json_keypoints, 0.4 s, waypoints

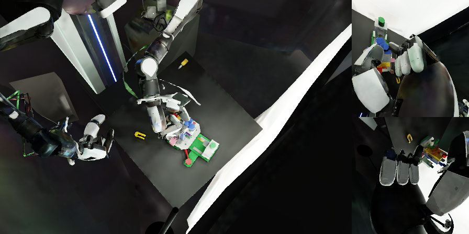R 326 -259 177, 1 99 -14, -55 12 83, 55, tips 35 114 71, 39 35 78, 22 74 5, 36 74 -9, 47 74 -25. L 526 -58 213, 39 41 -82, 60 -79 -11, 12, tips 43 -90 73, 42 -50 75, 28 -73 16, 41 -70 3, 56 -67 -11. Camera 691 -271 1244, -19 19 -96, 70 71 0
{"right": {"points": [324.9, -377.8, 193.2, 346.9, -263.5, 145.8, 305.8, -254.4, 207.8], "thumb": [34.6, 114.3, 71.2], "index": [38.9, 34.7, 77.8], "middle": [21.7, 74.2, 4.8], "ring": [36.2, 73.7, -9.3], "little": [47.1, 74.0, -25.0]}, "left": {"points": [479.4, -107.2, 312.4, 535.6, -70.5, 211.7, 516.6, -45.3, 215.3], "thumb": [43.0, -90.5, 72.9], "index": [42.2, -49.8, 74.8], "middle": [27.9, -72.7, 16.4], "ring": [41.3, -70.2, 2.7], "little": [55.7, -67.4, -11.5]}}

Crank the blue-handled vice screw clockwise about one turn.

{"right": {"points": [325.1, -377.9, 193.0, 348.2, -263.8, 143.7, 304.5, -254.3, 209.9], "thumb": [34.7, 113.6, 71.2], "index": [39.0, 35.7, 77.6]}, "left": {"points": [475.1, -92.9, 307.8, 528.1, -51.5, 207.9, 516.1, -35.6, 210.1], "index": [42.2, -49.4, 74.9]}}
